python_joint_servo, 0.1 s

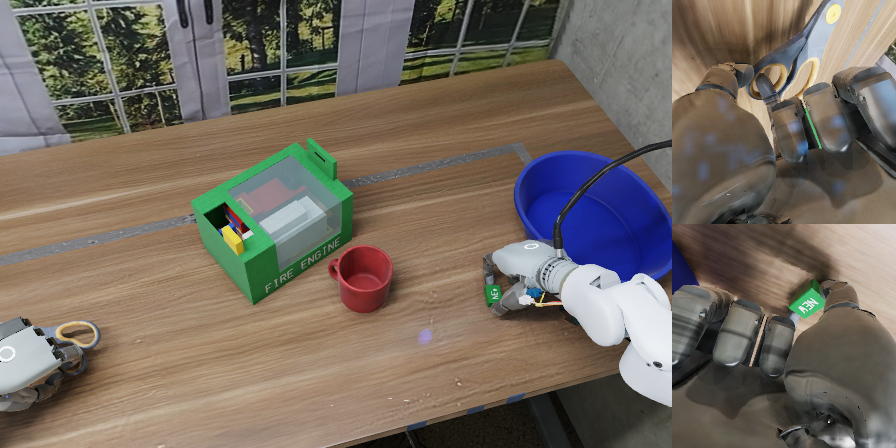R joints -83 -52 0 -122 -43 -23 30, 443 -329 12, 1 -1 -100, -95 32 -1, 33, tips -56 -142 234, -56 -187 236, -23 -143 136, -2 -144 133, 17 -151 126. L joints 16 69 65 -64 80 -38 54, 501 352 24, 39 -5 -92, 65 -69 32, 5, tips -71 156 214, -72 168 215, -45 148 126, -24 150 123, -4 157 116. Camera 39 67 852, 59 -17 -79, -28 -96 0
right.servo_j([-1.454, -0.910, -0.006, -2.137, -0.750, -0.409, 0.515])
right.gripper.move(0.033)
right.move_thumb(-0.056, -0.142, 0.234)
right.move_index(-0.056, -0.187, 0.236)
right.move_middle(-0.023, -0.143, 0.136)
right.move_ring(-0.002, -0.144, 0.133)
right.move_little(0.017, -0.151, 0.126)
left.servo_j([0.287, 1.209, 1.136, -1.115, 1.392, -0.670, 0.947])
left.gripper.move(0.005)
left.move_thumb(-0.071, 0.156, 0.214)
left.move_index(-0.072, 0.168, 0.215)
left.move_middle(-0.045, 0.148, 0.126)
left.move_ring(-0.024, 0.150, 0.123)
left.move_little(-0.004, 0.157, 0.116)

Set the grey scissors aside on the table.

right.gripper.move(0.000)
right.move_thumb(-0.056, -0.141, 0.234)
left.servo_j([0.259, 1.182, 1.145, -1.073, 1.421, -0.700, 0.959])
left.gripper.move(0.000)
left.move_thumb(-0.071, 0.155, 0.214)
left.move_index(-0.072, 0.169, 0.216)
